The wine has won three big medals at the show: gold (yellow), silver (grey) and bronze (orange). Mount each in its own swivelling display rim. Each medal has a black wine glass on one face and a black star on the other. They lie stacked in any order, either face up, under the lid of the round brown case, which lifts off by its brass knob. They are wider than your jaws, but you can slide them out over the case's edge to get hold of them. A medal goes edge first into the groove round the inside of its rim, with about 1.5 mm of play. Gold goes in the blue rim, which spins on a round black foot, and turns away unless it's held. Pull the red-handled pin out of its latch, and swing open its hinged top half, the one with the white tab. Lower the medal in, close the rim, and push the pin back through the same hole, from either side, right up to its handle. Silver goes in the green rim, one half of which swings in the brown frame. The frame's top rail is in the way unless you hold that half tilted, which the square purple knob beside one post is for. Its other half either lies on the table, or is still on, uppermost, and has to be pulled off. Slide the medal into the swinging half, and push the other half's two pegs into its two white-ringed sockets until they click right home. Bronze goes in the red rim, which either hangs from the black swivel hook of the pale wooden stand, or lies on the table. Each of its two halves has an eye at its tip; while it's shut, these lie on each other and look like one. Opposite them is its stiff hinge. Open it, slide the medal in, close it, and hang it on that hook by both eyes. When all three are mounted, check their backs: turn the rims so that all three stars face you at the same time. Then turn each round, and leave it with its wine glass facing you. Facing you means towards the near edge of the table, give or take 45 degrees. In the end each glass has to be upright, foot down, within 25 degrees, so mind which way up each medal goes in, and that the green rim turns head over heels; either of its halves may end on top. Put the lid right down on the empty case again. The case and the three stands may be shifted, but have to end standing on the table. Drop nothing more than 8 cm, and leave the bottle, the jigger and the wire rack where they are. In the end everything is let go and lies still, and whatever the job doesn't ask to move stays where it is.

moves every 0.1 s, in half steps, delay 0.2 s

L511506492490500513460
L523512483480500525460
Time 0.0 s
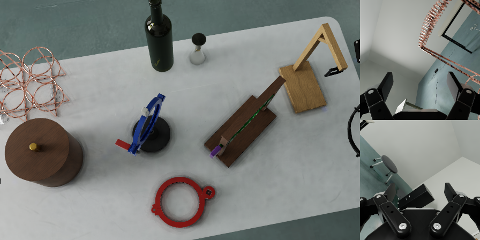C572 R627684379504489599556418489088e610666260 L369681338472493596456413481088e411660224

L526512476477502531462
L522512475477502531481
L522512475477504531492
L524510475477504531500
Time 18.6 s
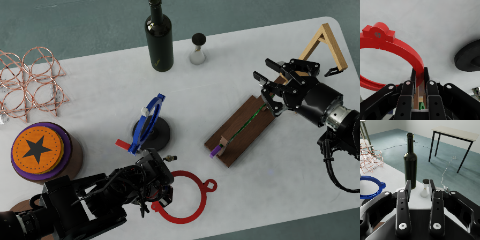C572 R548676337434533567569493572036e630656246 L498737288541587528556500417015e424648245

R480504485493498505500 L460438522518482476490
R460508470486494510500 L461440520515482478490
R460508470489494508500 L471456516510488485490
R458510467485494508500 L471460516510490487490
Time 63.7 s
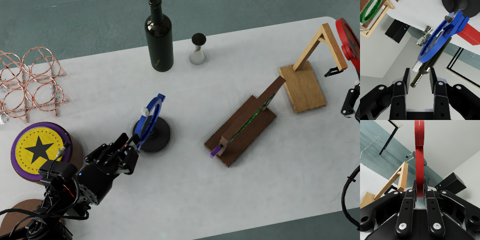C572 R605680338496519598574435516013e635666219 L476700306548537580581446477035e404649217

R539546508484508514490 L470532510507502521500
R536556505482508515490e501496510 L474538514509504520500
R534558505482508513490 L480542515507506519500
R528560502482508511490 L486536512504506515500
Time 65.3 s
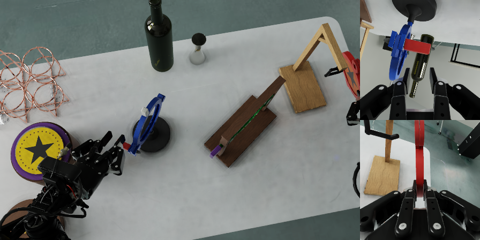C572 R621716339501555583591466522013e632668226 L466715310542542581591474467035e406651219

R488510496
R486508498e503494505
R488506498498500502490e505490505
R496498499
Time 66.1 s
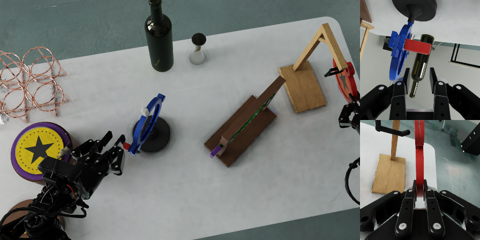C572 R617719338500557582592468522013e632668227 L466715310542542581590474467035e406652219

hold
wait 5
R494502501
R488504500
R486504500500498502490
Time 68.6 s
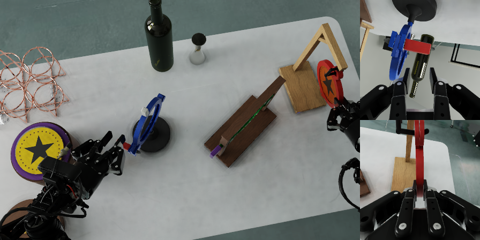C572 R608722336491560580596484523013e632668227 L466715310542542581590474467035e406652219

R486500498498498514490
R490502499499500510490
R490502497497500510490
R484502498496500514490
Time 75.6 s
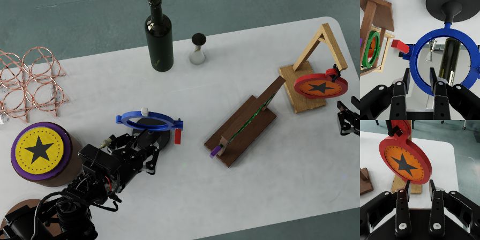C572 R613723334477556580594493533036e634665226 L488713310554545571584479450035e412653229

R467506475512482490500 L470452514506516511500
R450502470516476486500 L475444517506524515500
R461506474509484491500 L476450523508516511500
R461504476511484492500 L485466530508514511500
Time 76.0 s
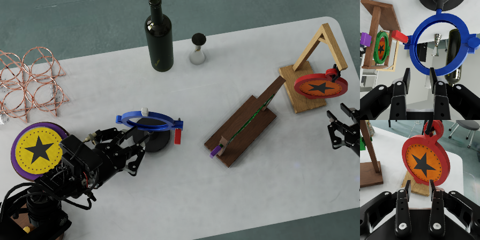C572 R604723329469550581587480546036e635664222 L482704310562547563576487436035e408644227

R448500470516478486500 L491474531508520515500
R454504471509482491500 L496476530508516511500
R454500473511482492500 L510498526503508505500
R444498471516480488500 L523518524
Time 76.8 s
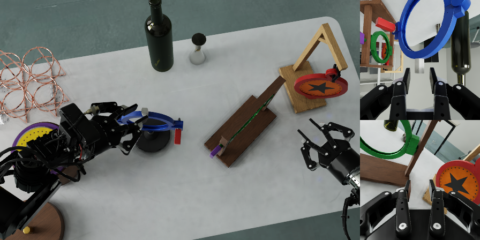C572 R585723318454541579566457561036e635665218 L483698320566549557566499424035e412641234

R444492471513482492500 L509510507
R438492468514482490500 L502506500
R440494469512482490500 L498504500
R440492471514482490500 L498504500
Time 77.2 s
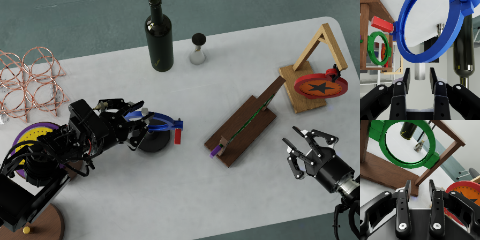C572 R573722312446537576553446565036e635666218 L486700322566549557565500424035e414642237

R438492470516482488500 L500504500
R435490472514482490500 L498504500
R435488472514482490500
R433484474516482488500
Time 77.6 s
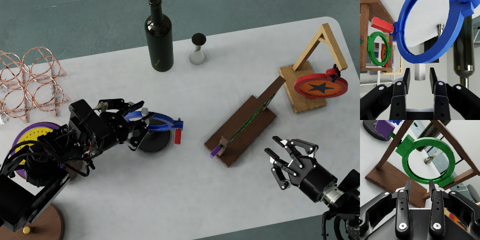C572 R561721306439535571539435565036e634668218 L486700322566549557565500424035e414642237

R435486472516484490500
R435484474516484488500
R433486474516484486500
R433484478516484488500
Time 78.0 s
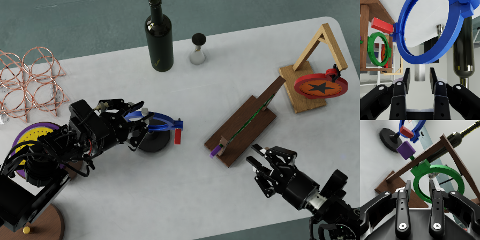C572 R548719300434534567524425562036e632671219 L486701322566550557565500424035e414642237

R433486478516484488500
R431484477517484484500
R440486483514486488500
R437484487518486487500
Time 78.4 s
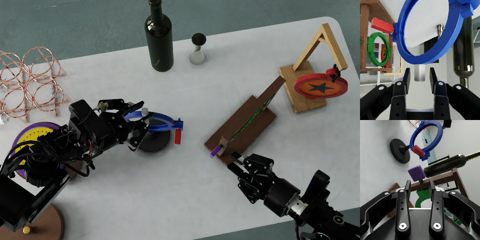C572 R535718295430534563508416554036e629674223 L486701322566550557565500424035e414642237

R433490488523486479500
R447486490516488488500
R452488497516490486500
R447498502524492477500
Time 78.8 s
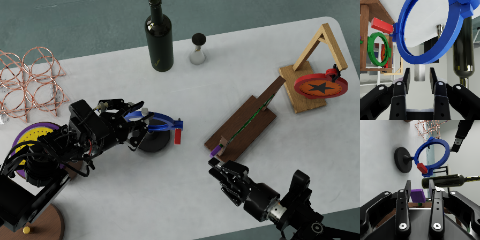C572 R523716292428535560492410543036e624678228 L486701322566550557565500424035e414642237

R442496508526492476500
R451500517526494474500
R463506529526496472500
R470512536526500472500
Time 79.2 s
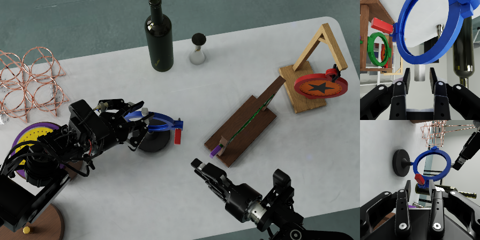C572 R514717293431538562474407527036e616682236 L486701322566550557565500424035e414642237

R481518546526502472500e451522515
R485522548526504474500e453526501
R494518529512504486500
R487516522505500493500
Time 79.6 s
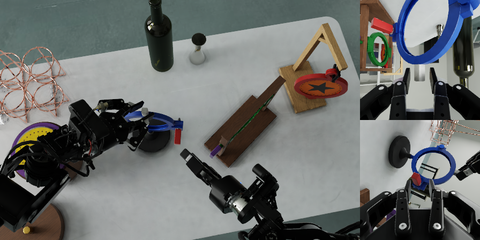C572 R509720301440538570454412509036e608684242 L486701322566550557565500424035e414642237

R485514530505500495500e473516494
R485514530505500495500e471518490
R489516519503502496500
R490512515
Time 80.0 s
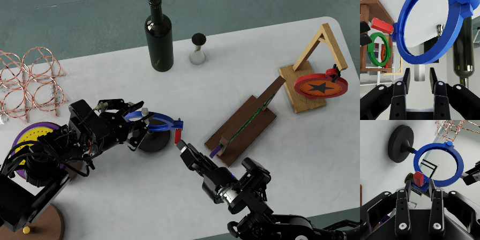C572 R507723307443538573448415504036e602687243 L486701322566550557565500424035e414642237

R488506514
R490502515
R490502513
R492502513
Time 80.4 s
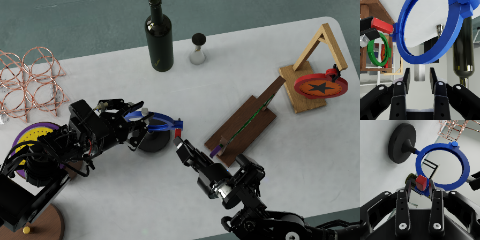C572 R505725310444538573447415504036e598689243 L486701322566550557565500424035e414642237

R492504511e487508494
R494502511e489506494
R495504503
hold
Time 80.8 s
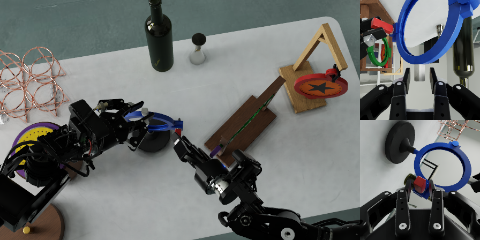C572 R503726312444538574447415503036e596689243 L486701322566550557565500424035e414642237

hold
hold
hold
R502500500498500502463 L502500500500500500464
R502500500498500502463 L502500498500500500464
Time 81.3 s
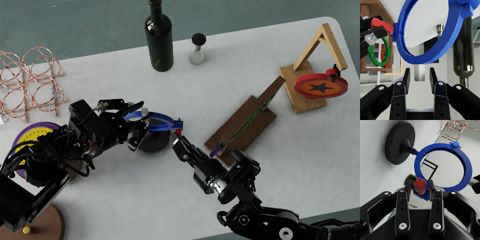C572 R503726312444538574447415503036e595690243 L486701322566550557565500424035e414642237

R502500500500500500476 L502500498500500500477
R504502501500500500479 L500500500500500500483
R502502498500500500479 L500500500500500500483
R502502500500500500480 L500500500500500500483
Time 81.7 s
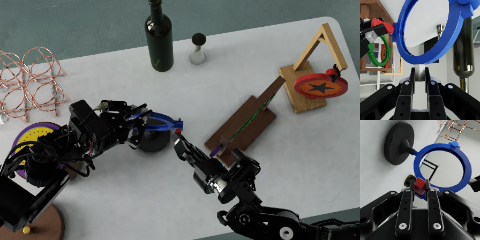C572 R503726312443538573448415504021e595690243 L486701322566550557565500424018e414642237

R500500486
R500500472
R497500465
R498502471
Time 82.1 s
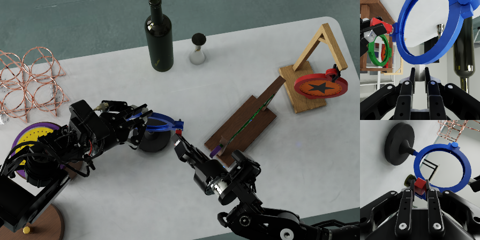C572 R503726311444538573447415504021e596690242 L486701322566549557565500424018e414642237

R499502478
R498502486
R498500488
R498500488e497510479
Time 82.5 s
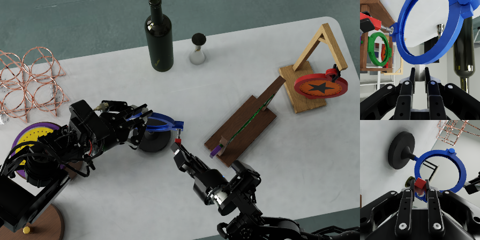C572 R503726306444538573448415504021e597691239 L486701322566549557565500424018e414642237

R496500483e497512477
R497502481
R494498483
R496498489
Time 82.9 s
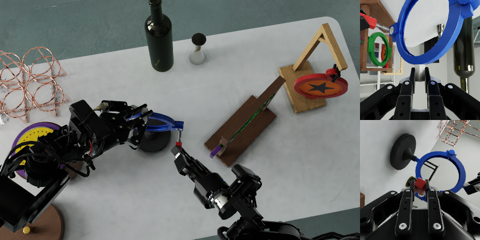C572 R503726303444538573447415504021e597692237 L486701322566549557565500424018e414642237

R495498495
R496500497
R496498497
R496498497
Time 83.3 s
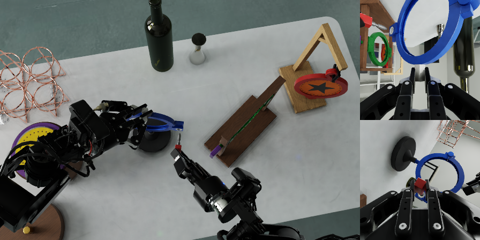C572 R503726302444538573447415504021e597692236 L486701322566549557565500424018e414642237

R496498497
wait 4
R497502491503488490490 L500500500500500500519
R494502483509476483490 L500500500500500500519
R496500485513472480490 L484488483500502500516
R498500488513472480490 L473474466
R498500486513472480490 L461478464490496497500
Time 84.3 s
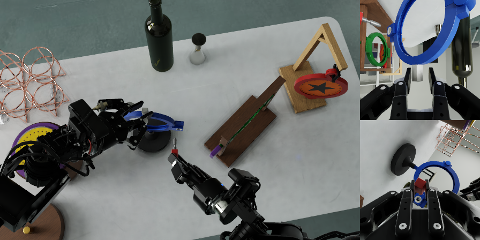C572 R501727299438540568442419495021e599691238 L485700322565550557566500425033e414642236

R500500488515472480490 L463486466481492495500
R500502488515472480490 L475502476475490492500
R498500488515472480490 L486512486471488490500
R498500488515472478490 L492520487467486489500
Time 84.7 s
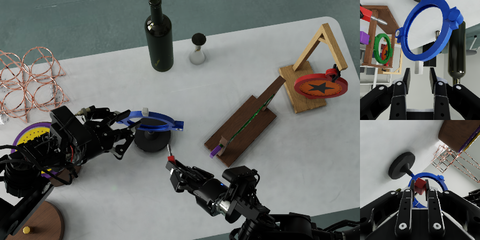C572 R500727295431543558434429475021e603686244 L478698316564554554569491428035e410638231

R498498490515474478490 L494518487467486489500
R499498492515474478490 L494518487469484491500
R497498491515474478490 L492518489469484491500
R499498494515474478490 L492516487469484491500
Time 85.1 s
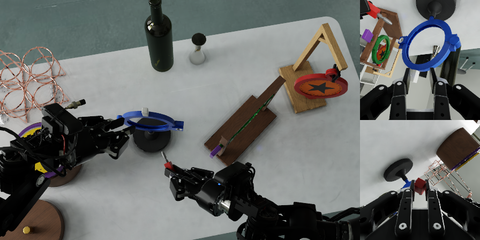C572 R498727291427549548432443455021e604681250 L475703313562561548575470441035e409638230

R499498494515474478490 L492516489469484491500
R499498496515476478490 L507524497477488494500
R498498498513478482490 L517526507486492496500
R500496500510484487490 L524522504490496497500
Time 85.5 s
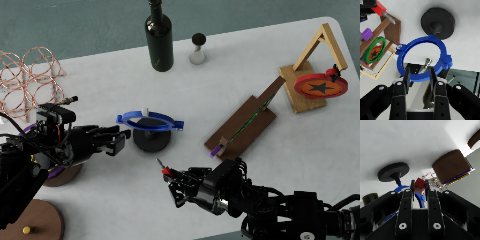C572 R497728288427556539434459437021e604676256 L472708311560568542580455460035e410638232

R502498502508488489490 L522518503
R502500502506490489490 L521512505
R502498502505490491490 L519510505
R500498502505490493490 L518510505
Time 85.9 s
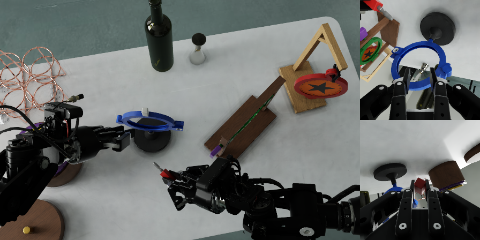C572 R497728287428561534438469428021e603672260 L474712313559570540581452465035e413641235

R500498502505492493490 L516510504
R501498504505494495490 L514508502
R500500500506484489490 L510504499
R501502496509476481490 L508500499
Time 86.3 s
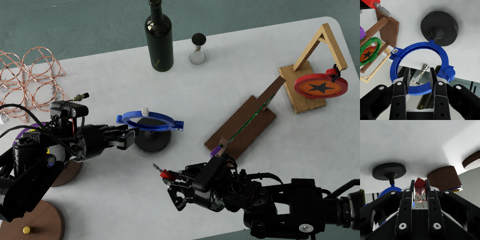C572 R497728287430563532442474423021e602670262 L476714314559570540580452465035e414642237

R500496502513472482490 L506500499
R496496499513468484490 L507500497
R497496504507482491490 L507500497
R499496506504496499490 L507500497
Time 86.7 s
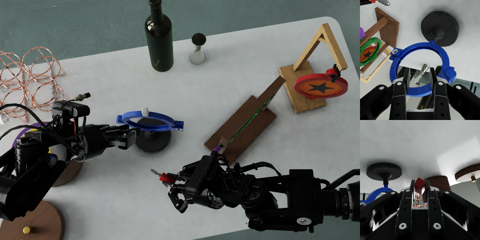C572 R497728285432570523454485413021e600665266 L476714314559570540580452465035e415643237

L504498499
hold
hold
hold
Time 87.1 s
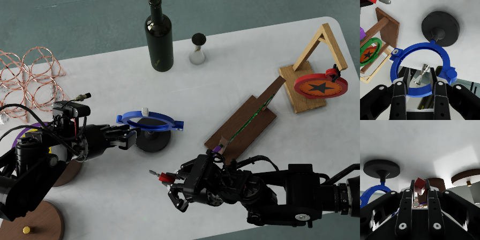C572 R496728285433570522458488410021e599663267 L477714314560570540580452465035e415643238

hold
L501500522
L499500546500502498500
L499500559
L502500557500502500500
L503498535
L501498533502502500500
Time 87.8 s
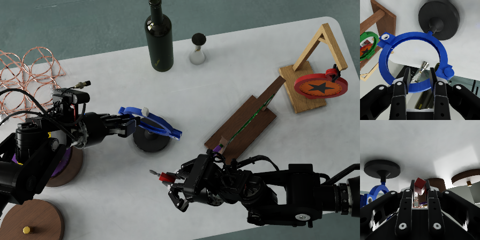C572 R497728285433571522458488410021e599663267 L476715322561569539579451464035e420644242

L495498534
L496500530500502500500
L505498523
L511500518
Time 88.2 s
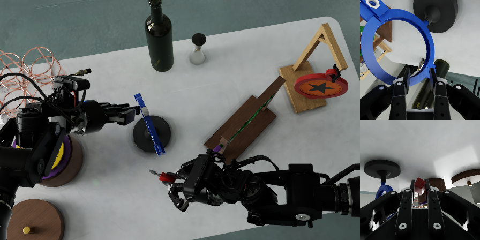C572 R497728285433571522458488410021e599663267 L476715329561569538579451462035e427646248

L514498516
L510498514
L508500513
L510500514
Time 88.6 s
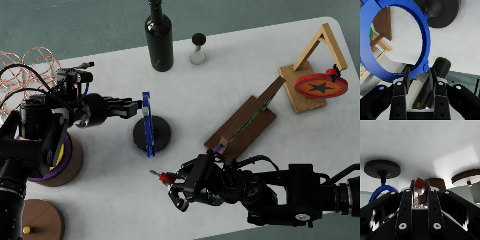C572 R497728285433571522458488410021e599663267 L477714332562569537578451462035e432647251

L510500512500502500500
L507498507
L503500505
hold
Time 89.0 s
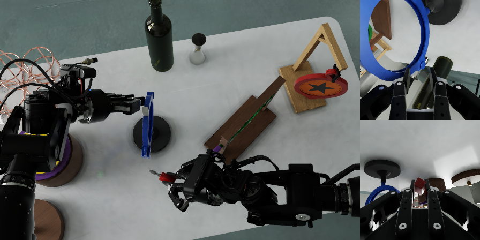C572 R497728285433571522458488410021e599663267 L479714334562569537578451461035e437648253

hold
hold
hold
L477490489500498500510
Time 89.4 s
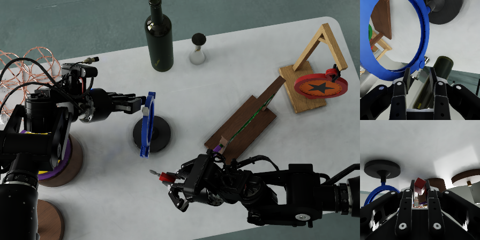C572 R497728285433571522458488410021e599663267 L479714335562569537578451461035e437648253

L459482476500498500510
L452468471516496500506
L460462472530496502500
L469468467534494501500
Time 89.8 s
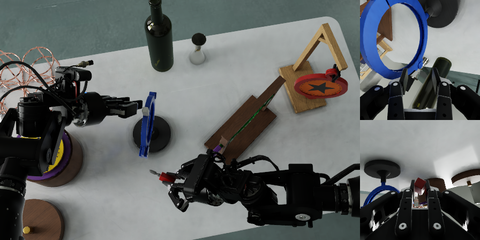C572 R497728285433571522458488410021e599663267 L476712332562569538578452460044e430646249

L474476472536492501500
L482484469536492501500
L484488471538492504500
L486490472536490503500
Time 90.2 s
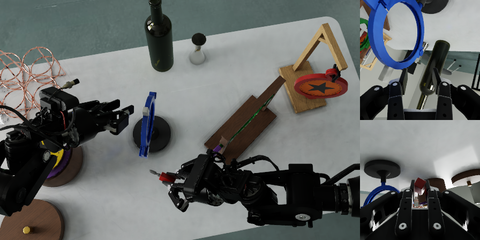C572 R497728285433571522458488410021e599663267 L472706326559557557580464452044e414643236

L490490472536490501500
L492492473536490501500
L492496471534488501500
L494498471533486499500
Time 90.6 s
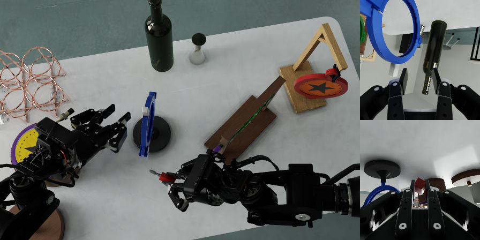C572 R497728285433571522458488410021e599663267 L470702322554539574584481449044e408646227

L496500471533486499500
L500502470533486499500
L505504468533486497500
L510510461529480496500e519580468
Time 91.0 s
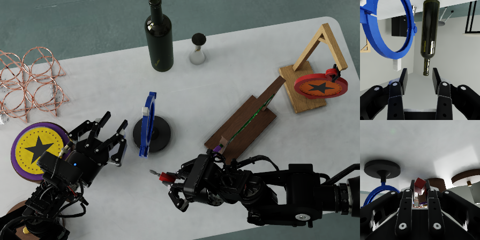C572 R497728285433571522458488410021e599663267 L469700317546518587589495454044e408652222

L515516456527476496500e529594458
L528530448501474494500
L539542445479474495500
L543524458470482500500
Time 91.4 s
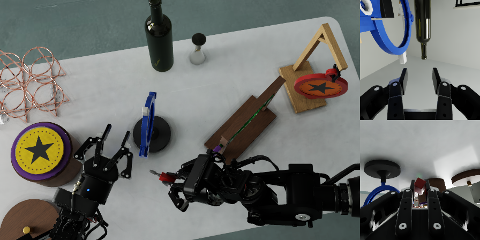C572 R497728285433571522458488410021e599663267 L471701309532499595595504468044e411666216

L534530465464486501500
L530524476463490503500
L531526480461490502500
L526518504476492500500e561558473
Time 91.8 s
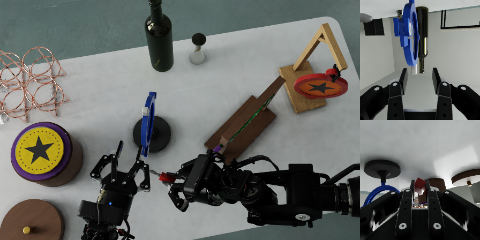C572 R497728285433571522458488410021e599663267 L477707302520521596598501479044e417677206

L522516517488496496500
L513516524494498499500
L507508519
L503504519e525518498
